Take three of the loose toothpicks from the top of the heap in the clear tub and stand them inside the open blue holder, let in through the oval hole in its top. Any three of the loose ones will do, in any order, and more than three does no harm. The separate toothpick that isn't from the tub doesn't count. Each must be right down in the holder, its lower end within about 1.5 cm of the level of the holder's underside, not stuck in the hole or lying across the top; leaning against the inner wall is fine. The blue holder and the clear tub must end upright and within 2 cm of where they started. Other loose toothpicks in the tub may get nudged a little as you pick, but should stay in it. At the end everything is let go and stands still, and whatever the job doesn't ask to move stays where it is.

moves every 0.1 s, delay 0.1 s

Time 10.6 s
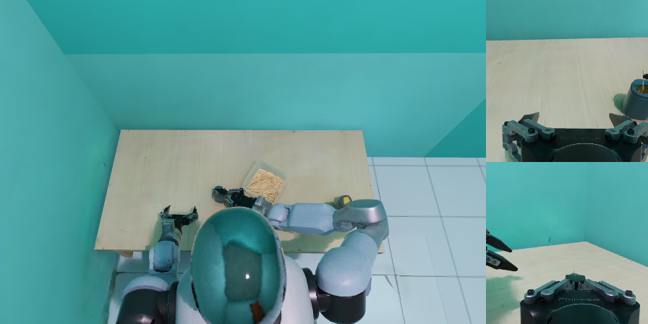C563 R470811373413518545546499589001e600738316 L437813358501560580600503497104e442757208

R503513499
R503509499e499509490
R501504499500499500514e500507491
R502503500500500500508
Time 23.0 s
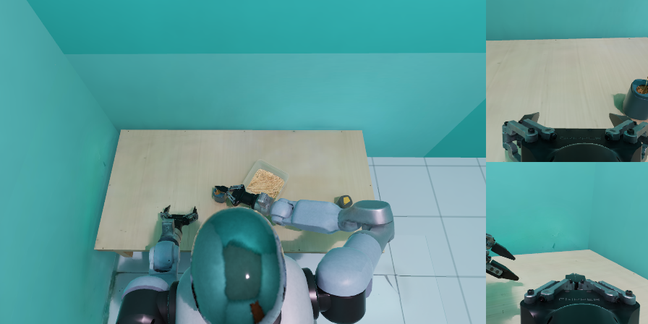C563 R470803374411518541540492591001e604736315 L437813358501560580600503497104e442757208

R498518498502499495500e495507497
R499517498e493512494
R502516499
R501510500
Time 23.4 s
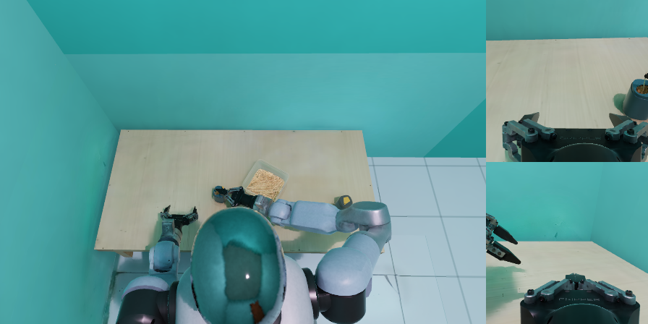C563 R470811373411521541539488591001e602737314 L437813358501560580600503497104e442757208

R499502500500500500514
R499500500500500500507
hold
hold
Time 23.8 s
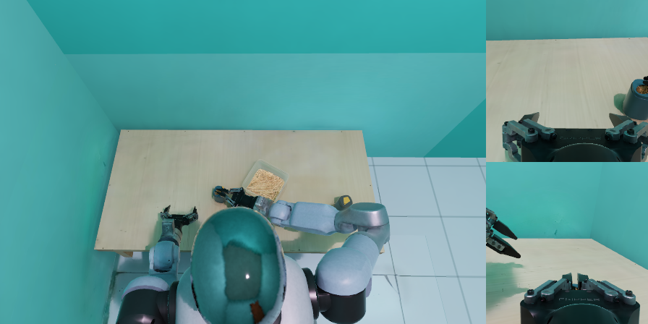C563 R470811373411521541539488591007e602738314 L437813358501560580600503497104e442757208

hold
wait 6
R501497500498500497500
R503494500497499494500
R511489501496497489500
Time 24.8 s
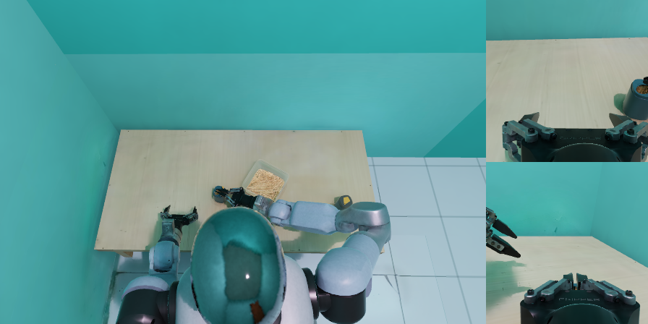C563 R471810374412526540539488592007e604734315 L437813358501560580600503497104e442757208

R516489500493496484500
R523488501492496482500
R525489499492495481500
R531495500492495480500
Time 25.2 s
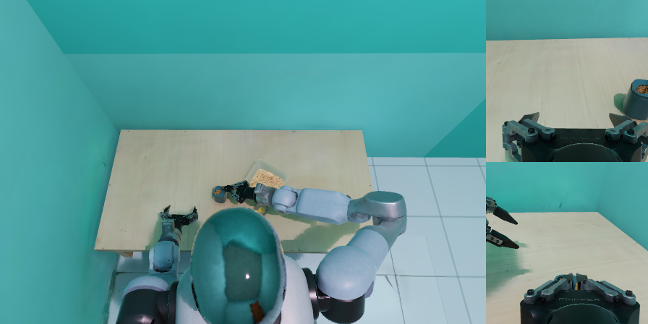C563 R481809374421553531530489595007e611723319 L437813358501560580600503497104e442757208

R532496502492495480500
R534500502492495480500e505478507
R534501502492495480500e501481510
R533500504492496480500
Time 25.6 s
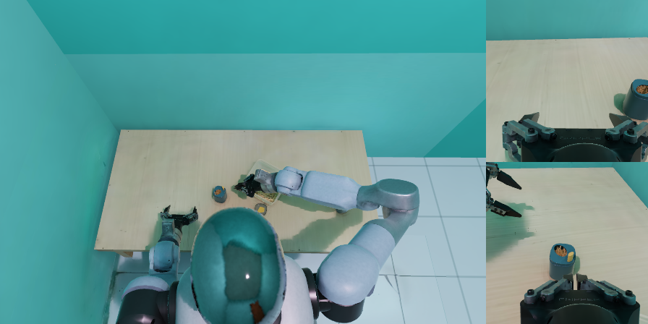C563 R495809374439577518520493598007e613712324 L437813358501560580600503497104e442757208

R533499506493496480500
R533502505492496480500
R535504504492496479500
R533504505492496479500e468452537
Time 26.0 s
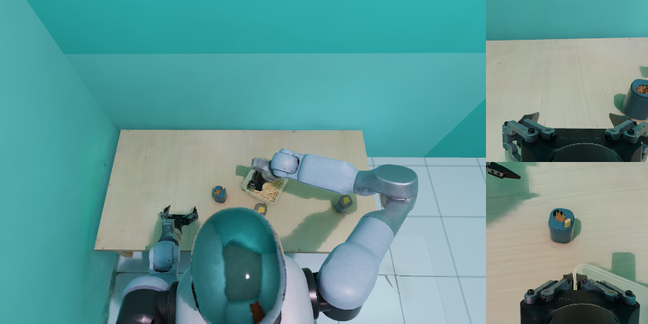C563 R508810376464593506512499599007e606701332 L437813358501560580600503497104e442757208

R532506505492496479500e453435544
R534513509495496480500
R532519509495497483500
R524529502496499489500
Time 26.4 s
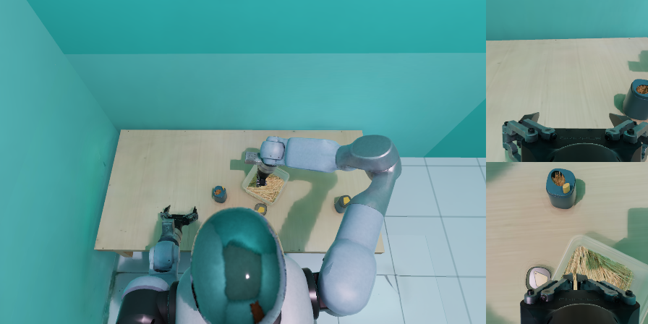C563 R518815377489599495507506600007e591687344 L437813358501560580600503497104e442757208

R517531505499500494500
R511531500499500497500e480504508
R506526498e479500508
R505515502
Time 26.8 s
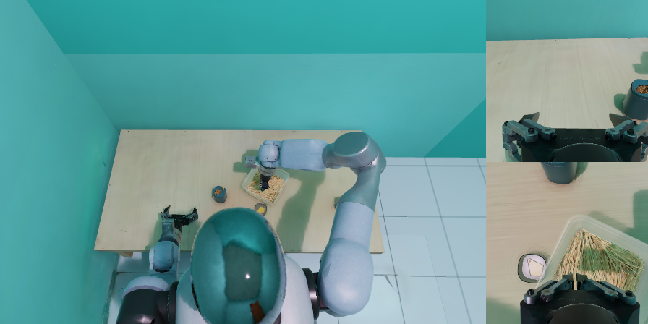C563 R521825377494600494506507600007e583688347 L437813358501560580600503497104e442757208

R505509502
R502505499
R502503498e494495502
R502502499e494494502
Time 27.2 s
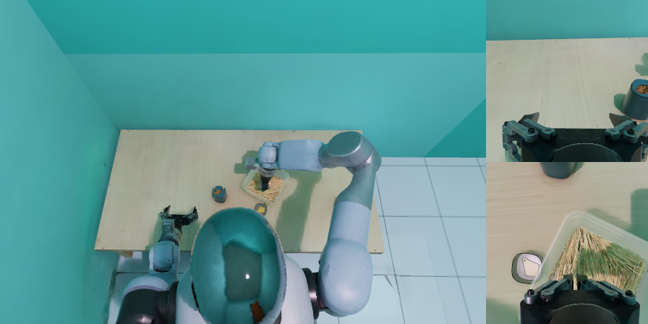C563 R522828378494600494507507600007e580688348 L437813358501560580600503497104e442757208

R503500500
R502500500
hold
R502501499
R502501499
R502501499
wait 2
R501503500
R501506500
R501506500
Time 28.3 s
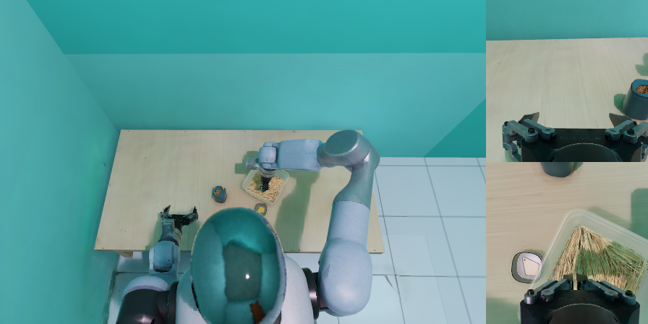C563 R523828378495600494507506600007e578687349 L437813358501560580600503497104e442757208

R500505499e486493505
R499505500e483491505
R502504502
R503504502
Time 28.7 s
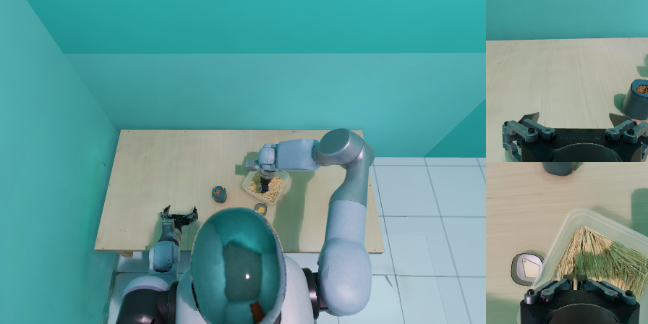C563 R522830378495600494507507600006e575686350 L437813358501560580600503497104e442757208

R503506500
R500500500
R500500500
R500500500
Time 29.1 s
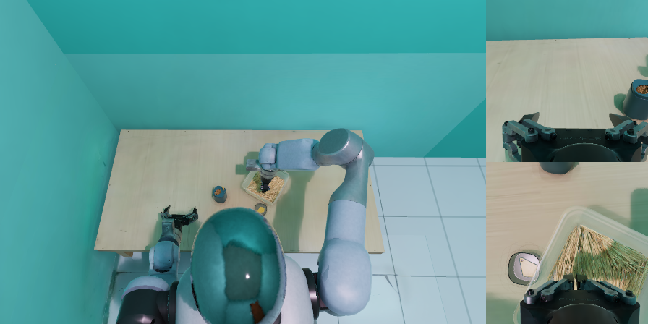C563 R523831378495600494507506600006e575686350 L437813358501560580600503497104e442757208

hold
R501501498500500500495
R501502497500500500495
R502503496500500500504
R502504496500500500506e492495502
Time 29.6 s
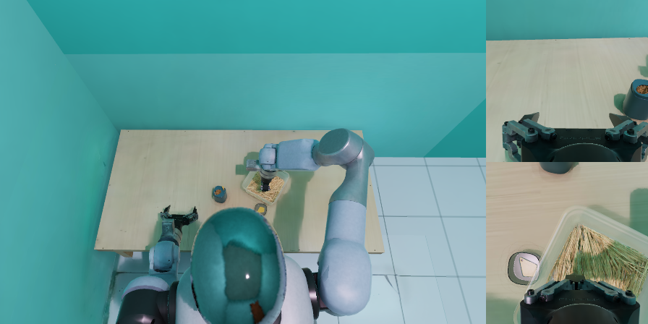C563 R523831378495600495507506600001e575685350 L437813358501560580600503497104e442757208

R502503496499500500496e492495502
R502503496
R502503496
R502503496
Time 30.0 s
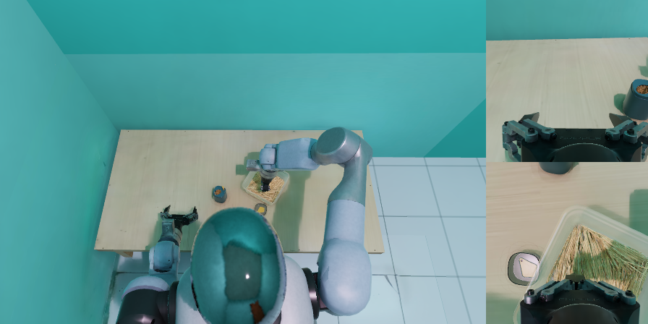C563 R523831378494600494507506600001e573684350 L437813358501560580600503497104e442757208

R502503496
R502503496500500499508
R502503496
R501492498
R500481500
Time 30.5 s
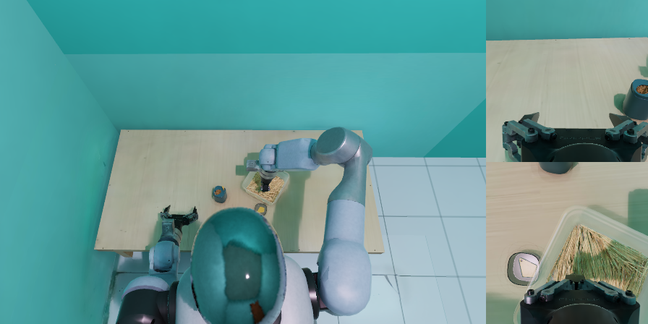C563 R523830377495600494507506600001e574683350 L437813358501560580600503497104e442757208

R498475502
R498474504
R497484501e496483500
R497493501e493490501
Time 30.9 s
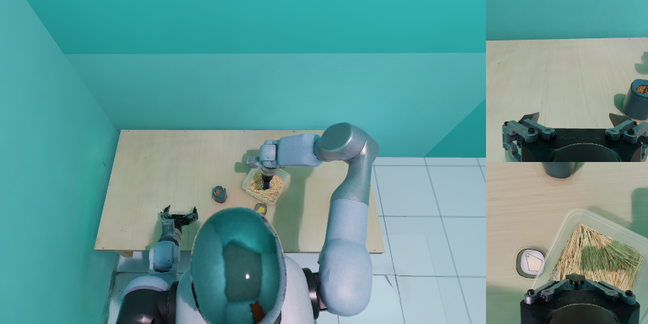C563 R523822378495600494508506599001e574678350 L437813358501560580600503497104e442757208

hold
hold
R498499502
R498499502
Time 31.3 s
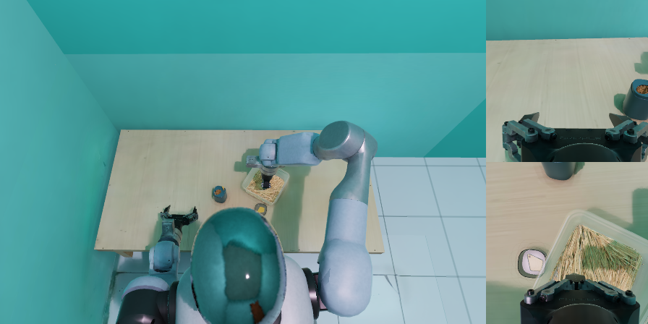C563 R523822378495600494507506600001e574675350 L437813358501560580600503497104e442757208

R499499502
R499499501
R499499501
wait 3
R499495501
R499492501
R500484500500501503500
R500478499501501505500e511478494
R496475500504503510500e520476490
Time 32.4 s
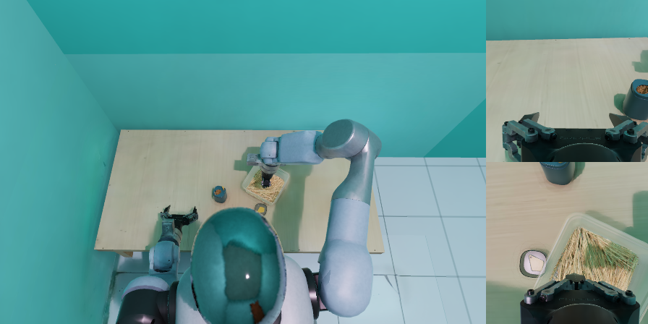C563 R523816378491599495508506599001e578671348 L437813358501560580600503497104e442757208

R493475500505504513500
R490478496505505515500
R480480496506505516500
R472481495506505517500
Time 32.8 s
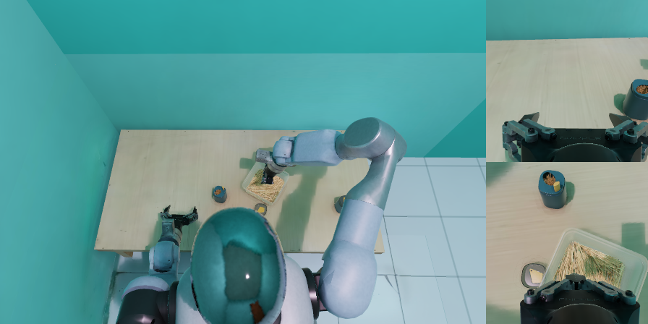C563 R518807379470595505514500599001e589667343 L437813358501560580600503497104e442757208

R469483496505505517500
R469485495505505518500
R469486495506505518500e527521487
R470489494506505517500e524525488
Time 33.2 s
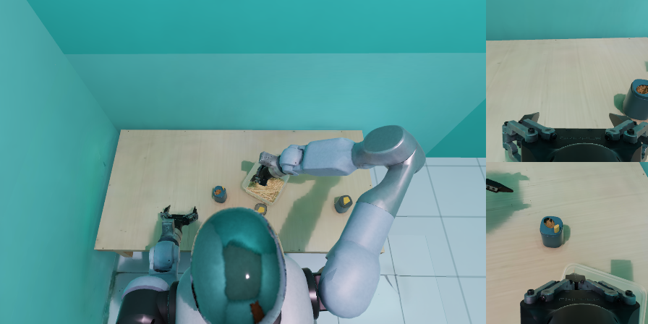C563 R506800379448584516523496597001e600671339 L437813358501560580600503497104e442757208

R468489494505505517500
R469491495505505517500
R470492496506505517500
R470496495505506517500
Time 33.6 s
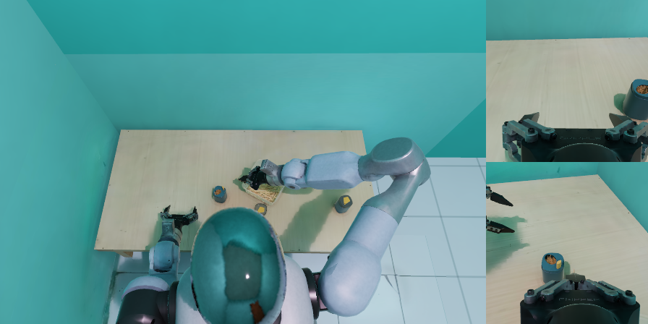C563 R493795378430566527531494595001e605682336 L437813358501560580600503497104e442757208

R470498495505506517500e502538497
R470500496506505517500e499542497
R471501497506505517500
R471504497505505516500
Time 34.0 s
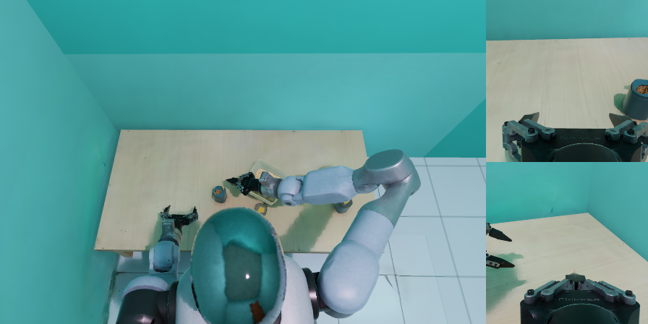C563 R480793377419544538540496591001e604696336 L437813358501560580600503497104e442757208

R470505497505505516500
R475510498505505515500
R480514498504505513500e487551488
R488518499503503507500e494544484
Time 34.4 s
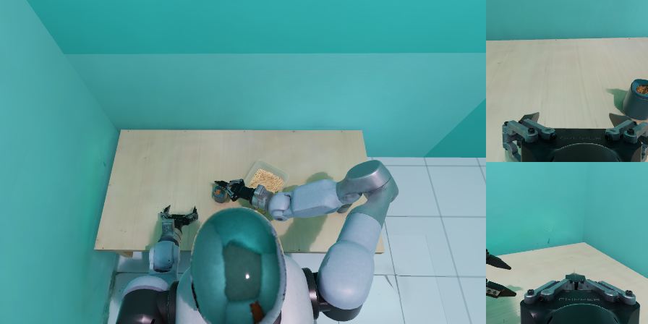C563 R469795375414522545546499589001e598712335 L437813358501560580600503497104e442757208

R494518500501503504500
R499512501
R500508499
R501504501e505510490
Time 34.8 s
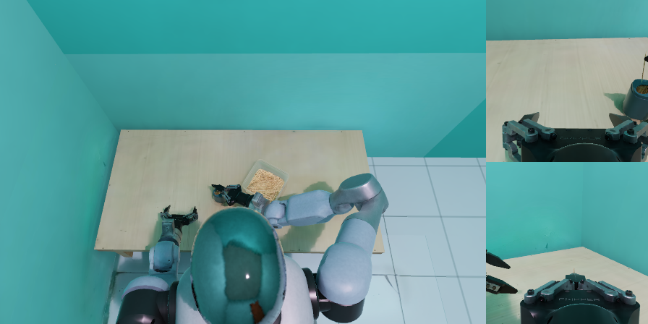C563 R468801375414519548549500587001e596723331 L437813358501560580600503497104e442757208

Re505509491
R502501501
hold
hold
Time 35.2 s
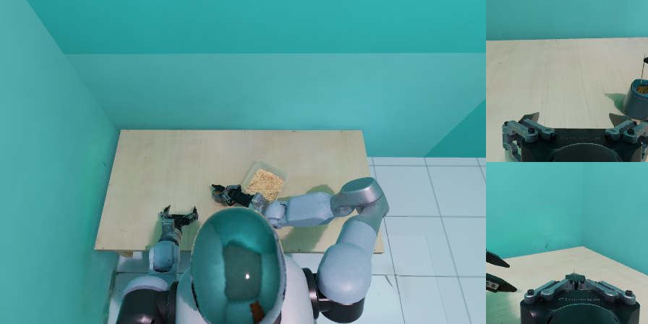C563 R468801375414519548549500587001e597725329 L437813358501560580600503497104e442757208

hold
R502503500
R504506499501499501500
R506512498
R507518498e504519483
R505522496e503524480
R508524499
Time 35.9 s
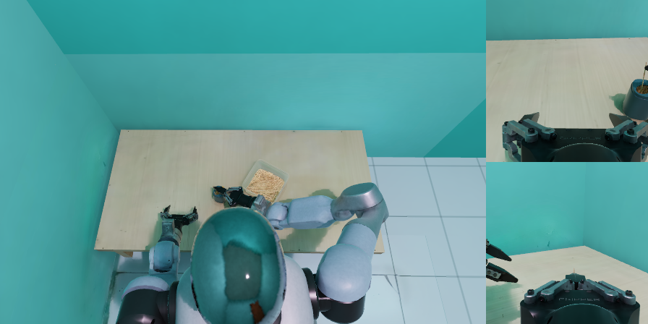C563 R470807373413517547547500588001e597729325 L437813358501560580600503497104e442757208

R506521500
R503518499
R502513499e500517485
R501509499e503516482
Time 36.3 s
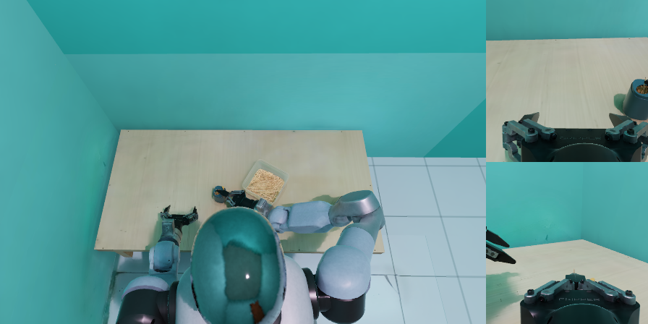C563 R471814373413517546547499588001e597735321 L437813358501560580600503497104e442757208

R503505501500502501514
R502502501500501500508
hold
hold
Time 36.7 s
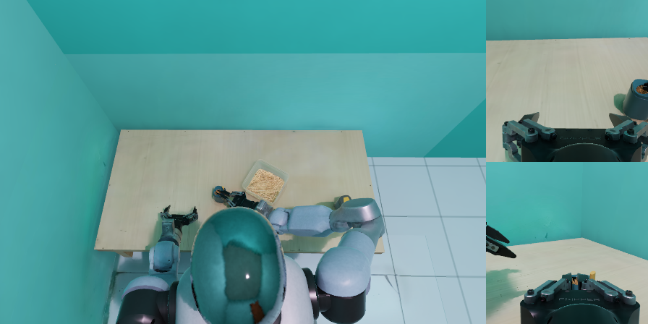C563 R472815373414517548548500588009e597738318 L437813358501560580600503497104e442757208

hold
hold
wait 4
R501497500
R502494499
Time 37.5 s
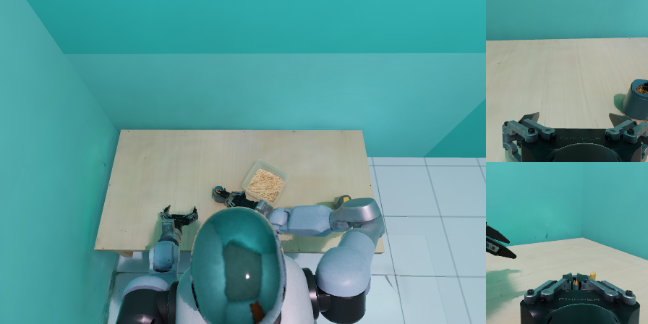C563 R472815373414517547548500588008e599737318 L437813358501560580600503497104e442757208

R505487497
R508481495e519496487
R513476491501500501540e526493482
R518474487500500501540
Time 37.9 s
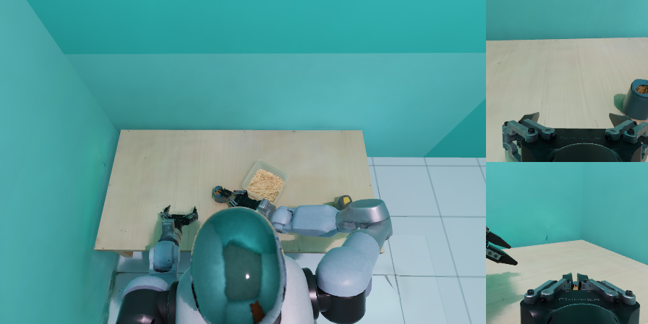C563 R476808372414517548549499587019e605734315 L437813358501560580600503497104e442757208

R520476483499500500540
R520476484500500501540
R515483485500499501540e520491482
R513489488500499500540e516495482
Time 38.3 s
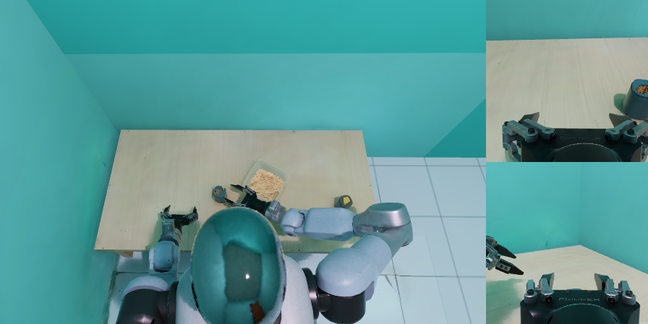C563 R484800367414517548548499588077e614729310 L437813358501560580600503497104e442757208

R508493493500500500526
R504496495500500500513
R501498497
hold
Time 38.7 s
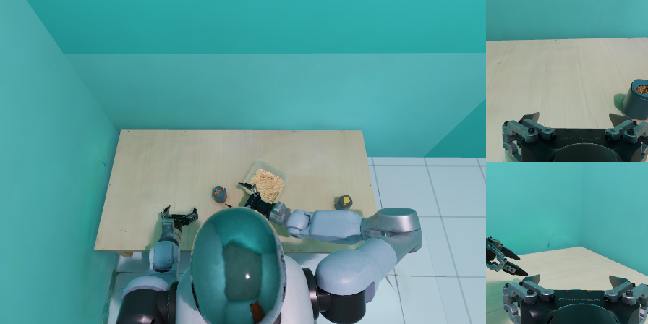C563 R487797365414517548548499588103e618727307 L437813358501560580600503497104e442757208

hold
hold
hold
hold
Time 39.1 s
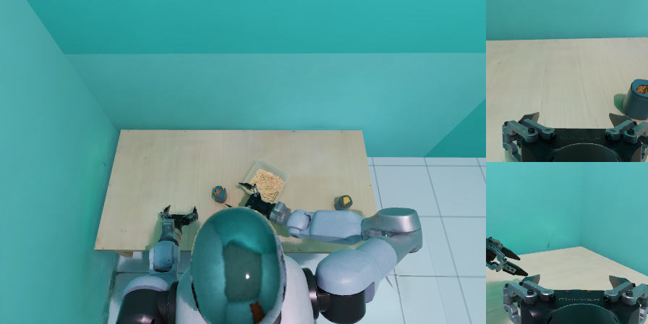C563 R487797365414517548548499588103e618727306 L437813358501560580600503497104e442757208

hold
hold
hold
hold
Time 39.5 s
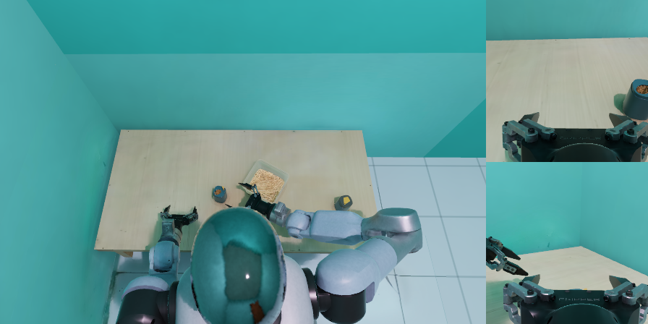C563 R487797365414517548548499588103e618727306 L437813358501560580600503497104e442757208

hold
hold
hold
hold
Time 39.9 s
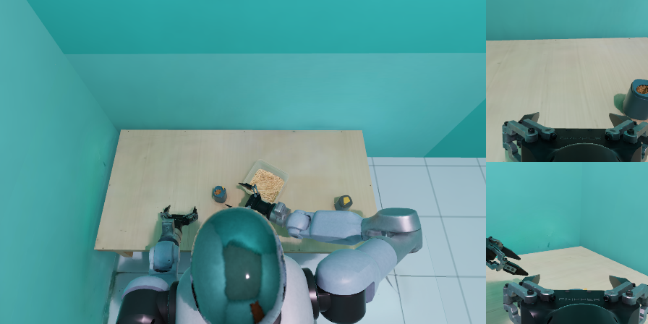C563 R487797365414517548548499588103e618727306 L437813358501560580600503497104e442757208

done
